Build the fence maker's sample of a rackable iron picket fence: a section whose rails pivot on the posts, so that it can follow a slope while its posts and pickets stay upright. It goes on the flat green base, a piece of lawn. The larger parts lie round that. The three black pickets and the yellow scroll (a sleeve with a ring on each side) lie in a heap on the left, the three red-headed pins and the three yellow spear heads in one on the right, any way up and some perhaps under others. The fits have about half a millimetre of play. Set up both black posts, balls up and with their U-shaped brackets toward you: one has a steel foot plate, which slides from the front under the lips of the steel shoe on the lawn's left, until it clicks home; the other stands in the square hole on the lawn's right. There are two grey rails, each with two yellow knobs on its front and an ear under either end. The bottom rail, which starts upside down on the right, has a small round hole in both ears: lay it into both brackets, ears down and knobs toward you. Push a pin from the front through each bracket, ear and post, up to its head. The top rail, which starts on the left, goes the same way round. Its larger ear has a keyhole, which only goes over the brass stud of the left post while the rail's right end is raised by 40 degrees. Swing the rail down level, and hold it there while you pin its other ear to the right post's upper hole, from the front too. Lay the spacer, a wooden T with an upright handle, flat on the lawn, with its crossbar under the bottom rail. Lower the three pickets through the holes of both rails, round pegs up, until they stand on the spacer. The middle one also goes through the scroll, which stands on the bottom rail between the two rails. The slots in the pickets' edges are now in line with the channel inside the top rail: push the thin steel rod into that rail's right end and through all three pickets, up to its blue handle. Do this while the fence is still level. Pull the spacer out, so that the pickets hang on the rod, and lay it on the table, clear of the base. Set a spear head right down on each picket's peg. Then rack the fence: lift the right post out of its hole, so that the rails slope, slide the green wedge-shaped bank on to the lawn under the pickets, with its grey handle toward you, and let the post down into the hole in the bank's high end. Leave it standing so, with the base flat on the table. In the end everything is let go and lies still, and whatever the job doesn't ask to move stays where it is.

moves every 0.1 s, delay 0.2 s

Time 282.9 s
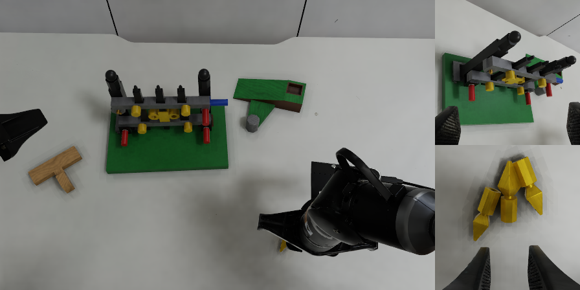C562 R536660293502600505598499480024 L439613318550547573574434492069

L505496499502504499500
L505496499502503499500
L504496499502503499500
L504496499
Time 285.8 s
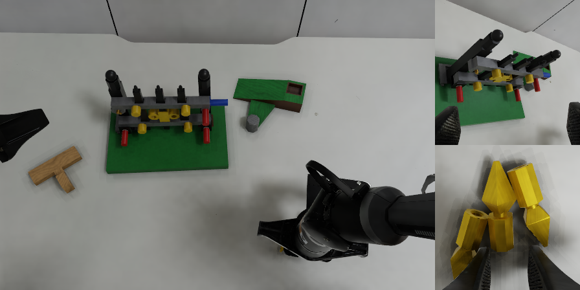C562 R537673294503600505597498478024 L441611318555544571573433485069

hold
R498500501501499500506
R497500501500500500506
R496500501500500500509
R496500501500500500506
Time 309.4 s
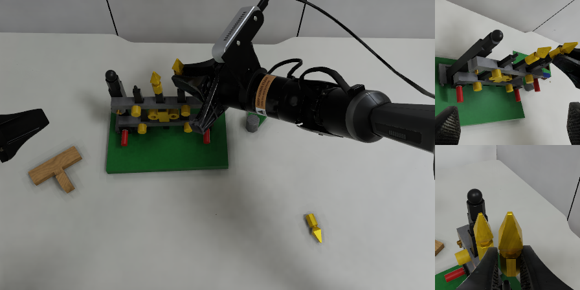C562 R486626348417532545548499588014 L441611318555544571573433485069

R500505498
R501503499
hold
hold
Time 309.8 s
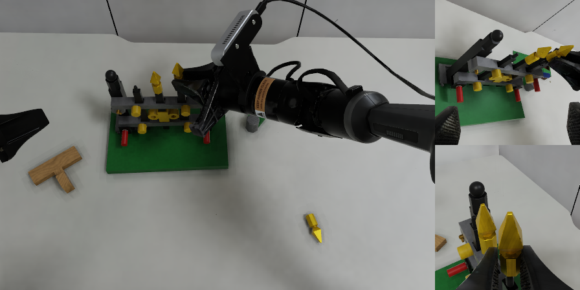C562 R486627348417533544547500588014 L441611318555544571573433485069

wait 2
R500503501
R500505501
R501507501
R501508501
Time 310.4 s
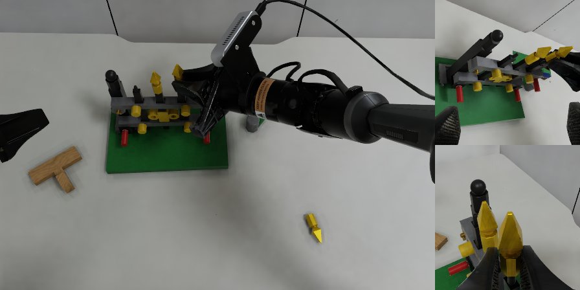C562 R486628347417533544547501588014 L441611318555544571573433485069

R501507501
R500505502
R500504502
R499503502
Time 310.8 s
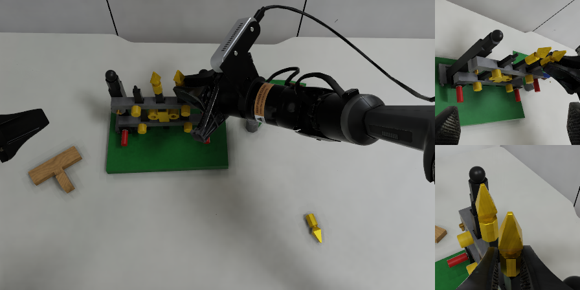C562 R486631347417535544547501588014 L441611318555544571573433485069

R500502502
R500501501
hold
hold
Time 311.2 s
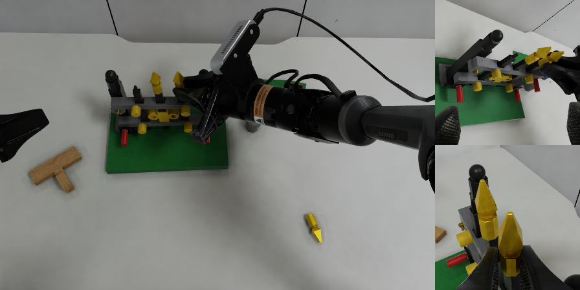C562 R486632347417534544547501589014 L441611318555544571573433485069

R501501501
hold
hold
hold
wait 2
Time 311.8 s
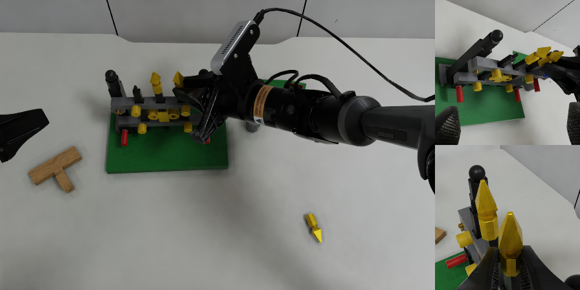C562 R486632347417533544547500588014 L441611318555544571573433485069

R500501500500500500514
R500500500
R500499500500500500508
R500496501
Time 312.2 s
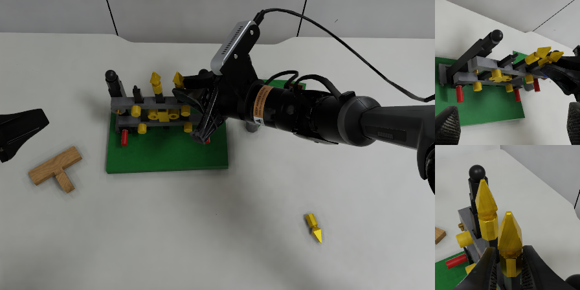C562 R486633347417534544547501589020 L441611318555544571573433485069

R512492495
R524488488
R534488482500504497500
R537488478499508494500
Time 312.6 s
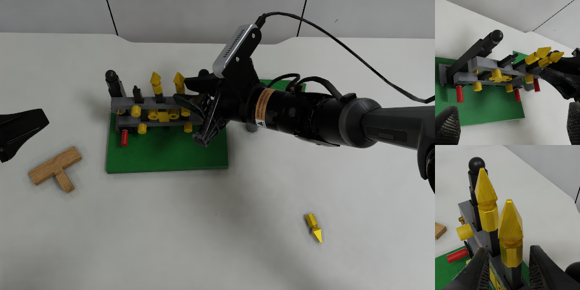C562 R488634346417535544547502588025 L441611318555544571573433485069

R541500472495515485500
R545512469491521478500
R550521466486524474500
R553524464483525473500
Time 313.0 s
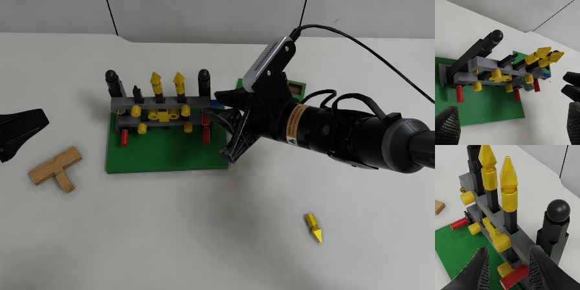C562 R500633338426545550556500583025 L441611318555544571573433485069

R554525463479524474505
R554525461476523475505
R552524461472522478505
R549523460469521480500
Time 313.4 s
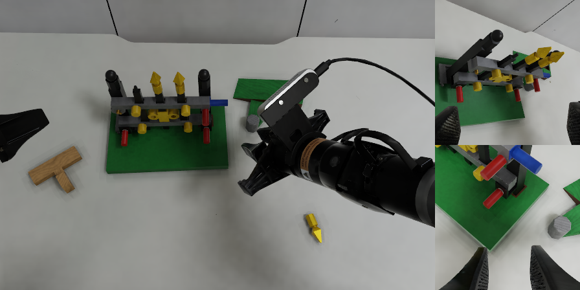C562 R517641326459574554576494565028 L441611318555544571573433485069

R543519463467521484500
R538514467467521486500
R533517471467520489500
R530523473467520491500
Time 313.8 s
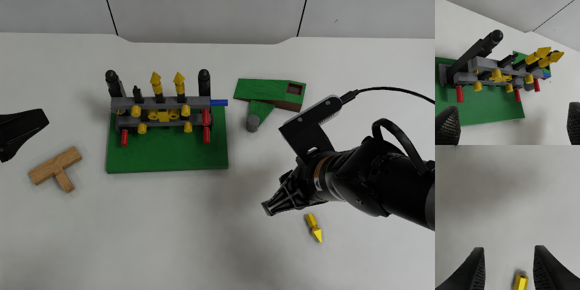C562 R533650313489595530588496547031 L441611318555544571573433485069

R519524482478513495500
R509521491489507497500
R502512499497502499500
R500505501
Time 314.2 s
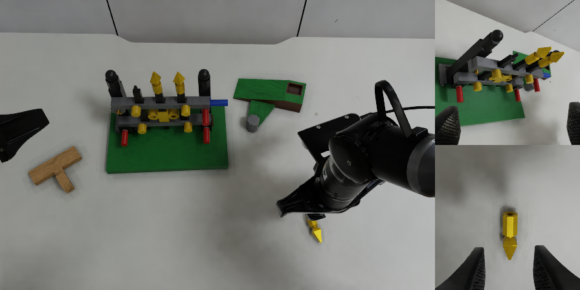C562 R542659305501600498596499529031 L441611318555544571573433485069

hold
hold
hold
R501510501
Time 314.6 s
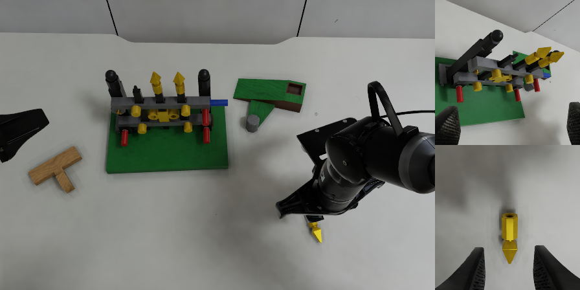C562 R542660305501600498596499529031 L441611318555544571573433485069

R501518501
R500520501
R500518502
R501515502
R501513502
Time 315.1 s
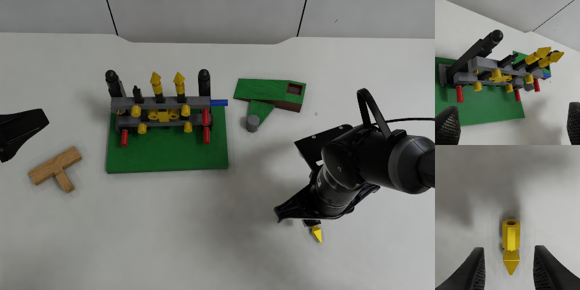C562 R541665305501600497596499529031 L441611318555544571573433485069

R501510502
R501509502
R502508502
R502508501
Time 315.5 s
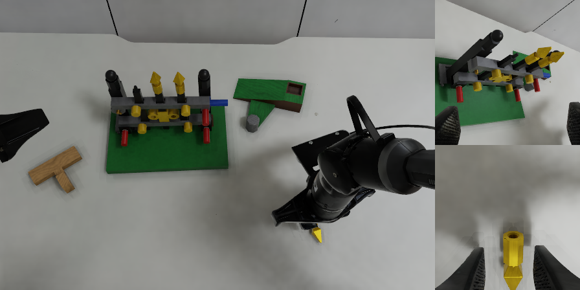C562 R541669305501600498596500529031 L441611318555544571573433485069

R502509501
R501507501
R501504501
R502501501
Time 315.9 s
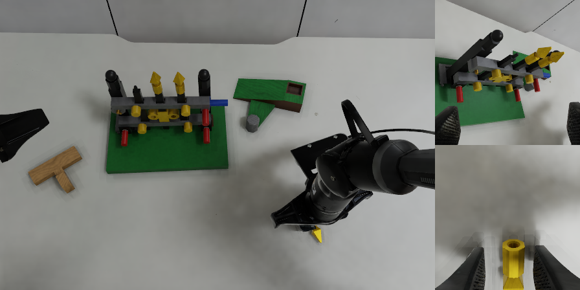C562 R541672305501600498596499529031 L441611318555544571573433485069

hold
hold
hold
hold
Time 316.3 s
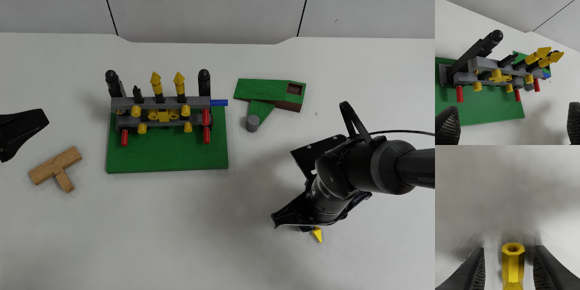C562 R541673305501600498596499529031 L441611318555544571573433485069

hold
hold
R500500500500500500475
R500500500500500500475
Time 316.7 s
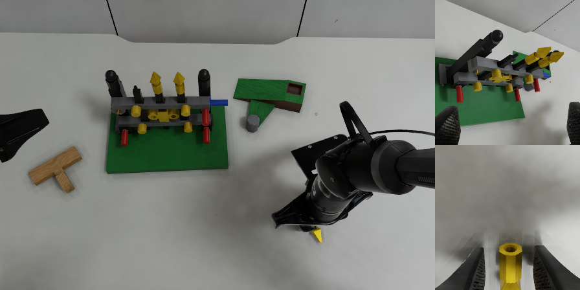C562 R542673306502600498596499529031 L441611318555544571573433485069

R500500500500500500487
R500500500500500500493
R500500500500500500493
R499500500500500500493
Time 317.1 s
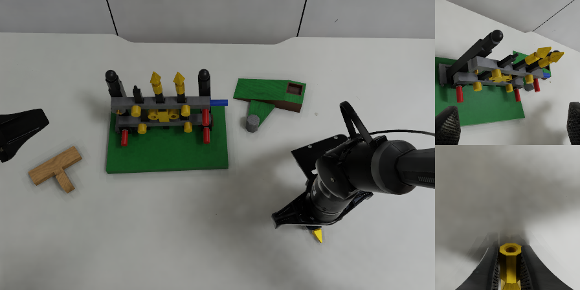C562 R542673306502600498596499529013 L441611318555544571573433485069

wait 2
R500492500
R500484500
R490476503499503500490
R479470506499507500490
R459478512499515500490
R444487515499521500490
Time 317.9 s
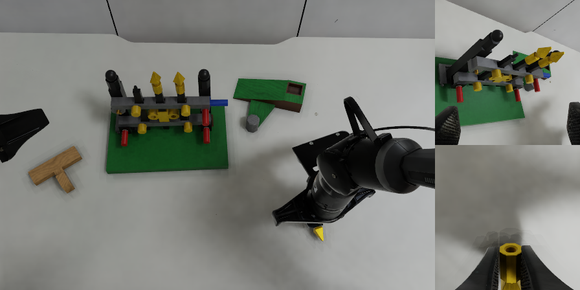C562 R541669306502600498596498527013 L441611318555544571573433485069

R435496517499527500490
R434501516498530500490
R434502515499532501490
R435502514499533502490
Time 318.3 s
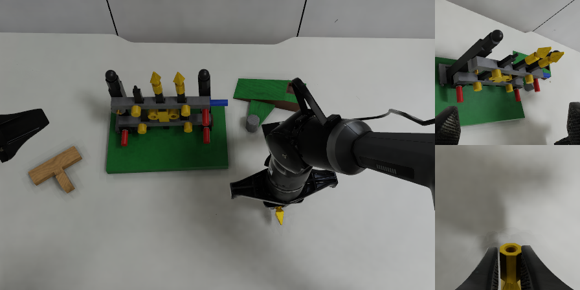C562 R523666313502600498600498505013 L441611318555544571573433485069

R446506511499528502490
R458509508499522502490
R476512503499513501490
R489513499499506500490
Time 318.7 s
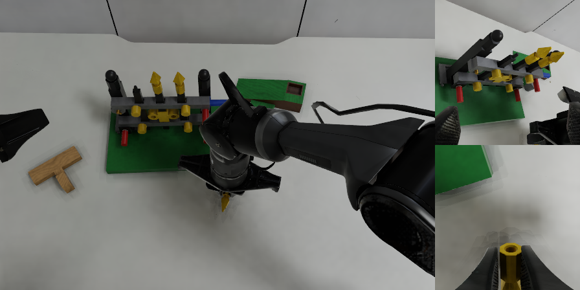C562 R504669319500600499596499472013 L441611318555544571573433485069

R495508498
R495502500
R495499500
R495499500
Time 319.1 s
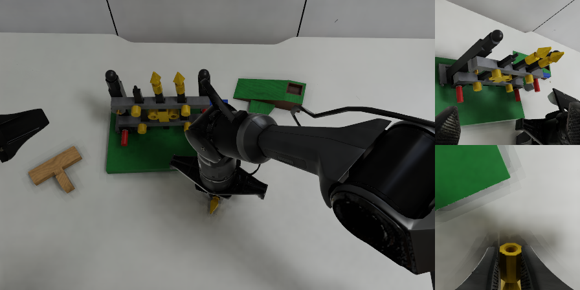C562 R501673319501600497593498465013 L441611318555544571573433485069

R495499500
R495499500
R495499500
R496499499
R498500499
hold
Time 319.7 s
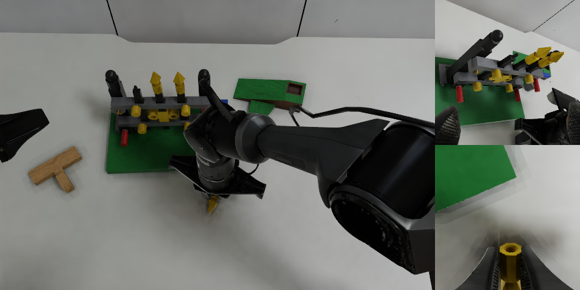C562 R500673319501600498594498465013 L441611318555544571573433485069

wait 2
R500500500500500500514
hold
R500500500500500500512
R500500501
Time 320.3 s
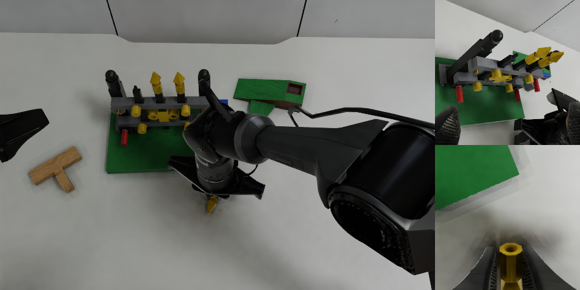C562 R500673319501600497594498465020 L441611318555544571573433485069

R500486501
R501471500
R503461501505496501500
R506456501510491502500
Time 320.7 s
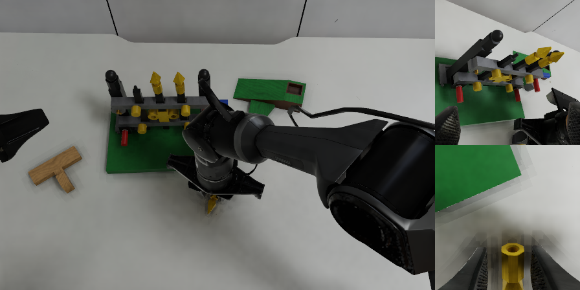C562 R500672319501600498593499465028 L441611318555544571573433485069

R508462501514486503505
R512471502517482503505
R513474505522477505507
R513472507527473507505
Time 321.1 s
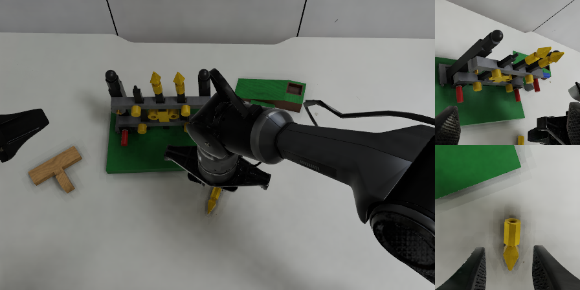C562 R500660319497600507596505472031 L441611318555544571573433485069

R513468508530470509508 L517514496495501505495
R513465508531468510506 L533528491490503509495
R513463508531468511509 L543539487488505512492
R514462508532469511506 L543544486487505514494
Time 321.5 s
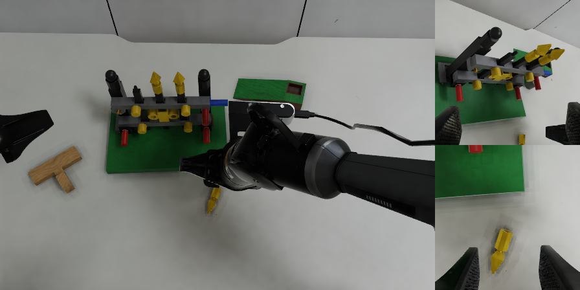C562 R505651320483594531598517503040 L444613317555547570575435485066

R515460508532470512509 L542544486490505517492
R515458506532471512507 L542545487491505518494
R515455504533471511510 L541546487495505520492
R515453502534471511508 L541545488499505521494
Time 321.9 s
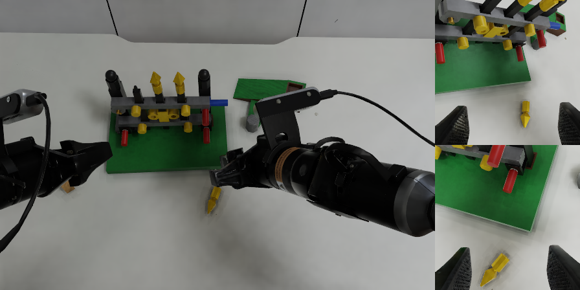C562 R510639322457575550588524540051 L461625313552563558582445485056

R516452501534471511511 L542542491505504522491
R517451499534471510508 L544539494510503522494
R513460496527476508507 L546536495517502520492
R509470494521480505500 L547534495522504519494
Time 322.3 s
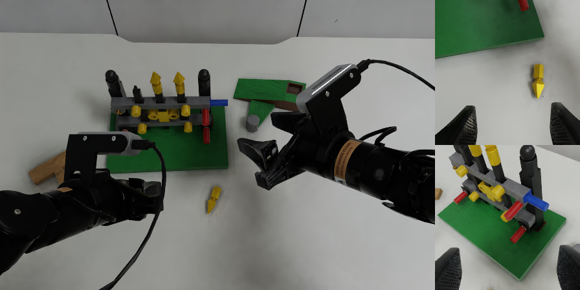C562 R516625325432548556569515571064 L476641306540576551592466479046

R504483494512488502500 L544533500525503514492
R501492497507493500500 L543532506526504511495
R501498499503497500500 L531523513519502505500
L520513517511501501500
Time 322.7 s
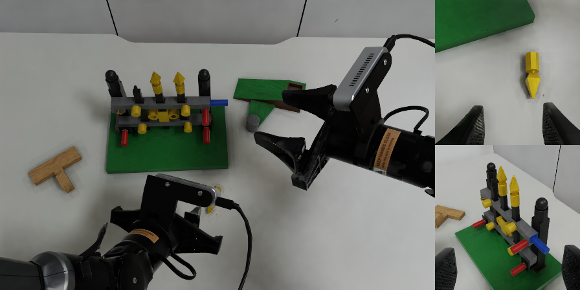C562 R519616324419532549553503585069 L491656303526572564595493470036

L510503514506501499500
L506499509504501498500
L504497506503500498500
L503496505503500499500
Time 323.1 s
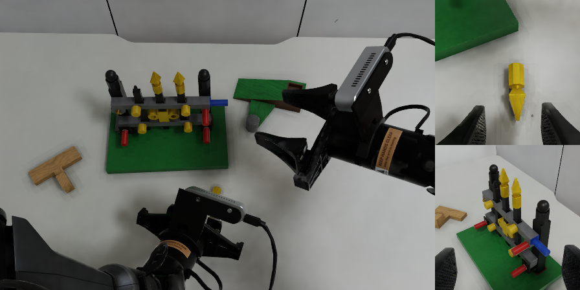C562 R519616324418531549552503585069 L497662306524566571595500468035

L502496504503500499500
L502496504503500499500
L502497503
L501498502
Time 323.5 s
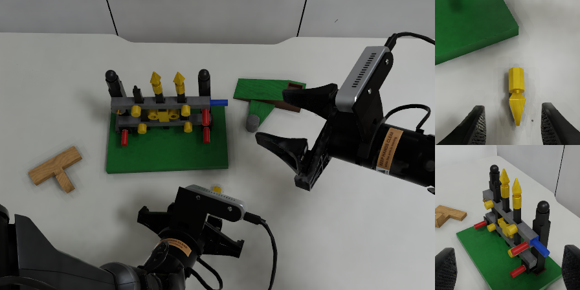C562 R519615324418531549551502586069 L497662307525565572595499468035

hold
hold
hold
hold
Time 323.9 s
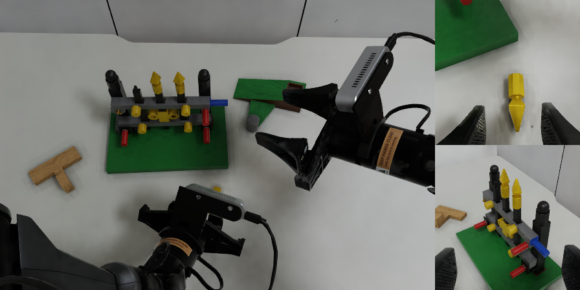C562 R519615324418531549551502586069 L497662308525564573595499468035

L504508509
L507514516
L508514517
L508512515
L507511513
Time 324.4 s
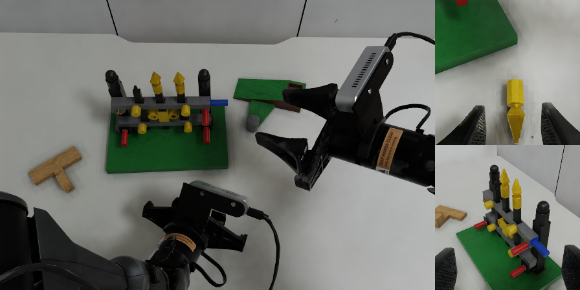C562 R519615324418531549551502586069 L499664311525564573595500468035

L506510511
L505509508
L504507506
L503507505
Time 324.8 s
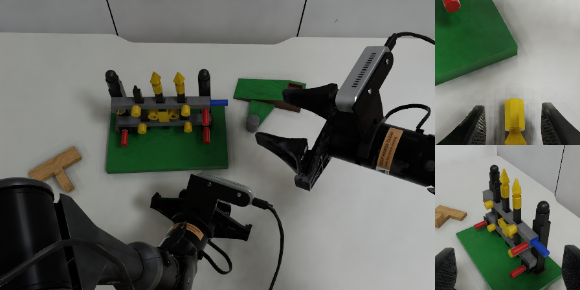C562 R519615324418531549551502586069 L501668316525563573595500468035

L503507505
L503507505
L503507505
L502506502
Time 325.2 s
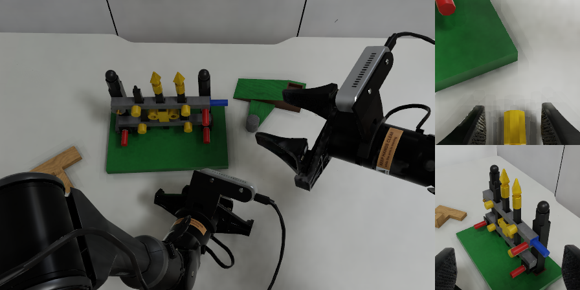C562 R519615324418531549551502586069 L502670318525563573595500468035

L501504500
L501503498
L501502498
L501502498
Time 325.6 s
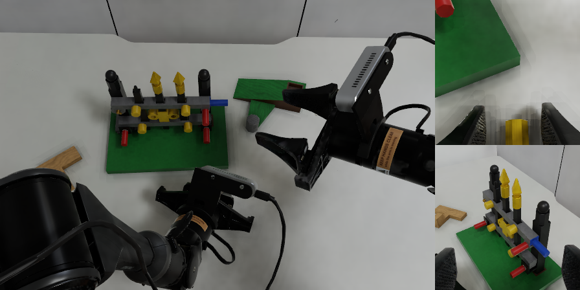C562 R519615324418531549551502586069 L502671320525563574595500468035

L501502498
L501502498
L500501499
hold
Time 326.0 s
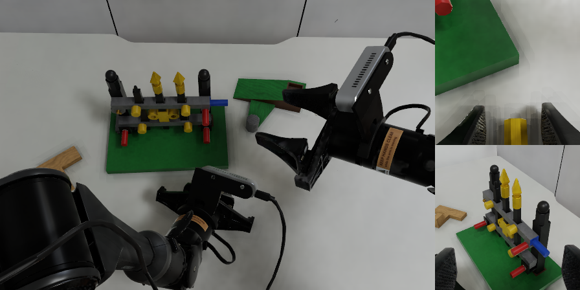C562 R519615324418531549551502586069 L502671319525564573595499468035

hold
hold
L500500500500500500471
L500500500500500500471
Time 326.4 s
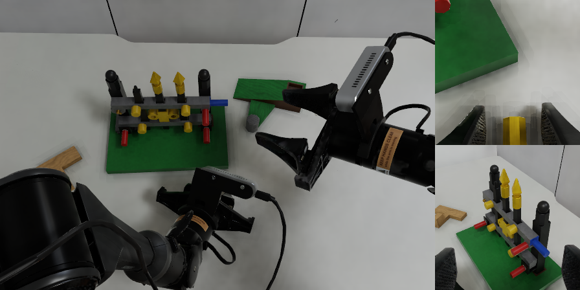C562 R519615324418531549551502586069 L502671319525564573595499468035

L500500500500500500486
L500500500500500500494
L500500500500500500494
L500500500500500500494
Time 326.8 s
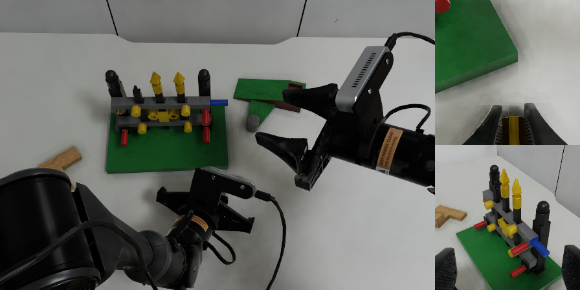C562 R519615324418531549551502586069 L502671319525564573595499468013

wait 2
L500491500
L500482500
L495472499497497496490
L489467499494493492490
L480473496489489488490
L474481495485486485490
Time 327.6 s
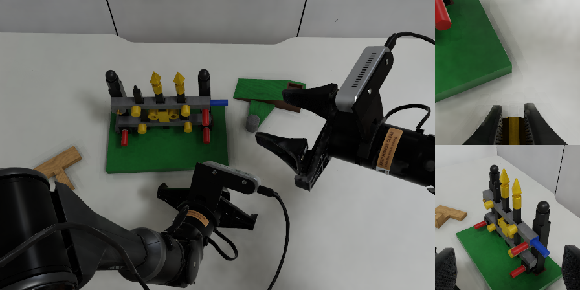C562 R519615324418531549551502586069 L503665319527564572595496468013

L470486493482482481490
L469486492481479478490
L469485491480477477490
L470485491481477477490
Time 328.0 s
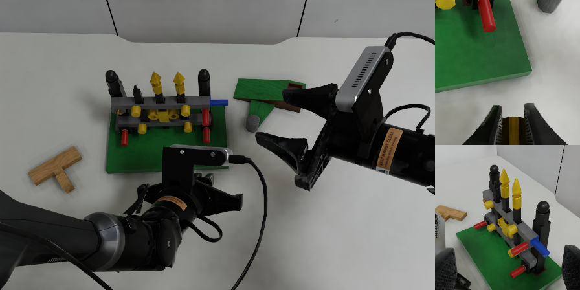C562 R519615324418531549551502586069 L496658318528570565596474487013

L471485493481477477490
L471486494482477477490
L473486496483476478490
L475486497483476478490
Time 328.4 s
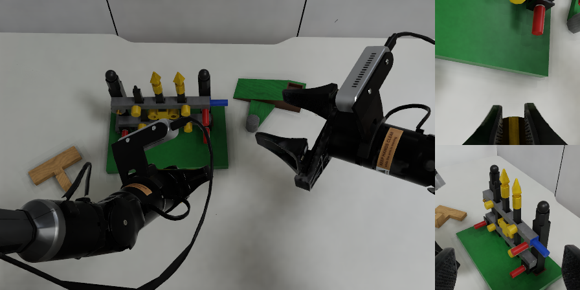C562 R519615324418531549551502586069 L485651317531576557582448525013

L478485499483476479490
L479486500482475478490
L482485503483476479490
L484484505483475478490
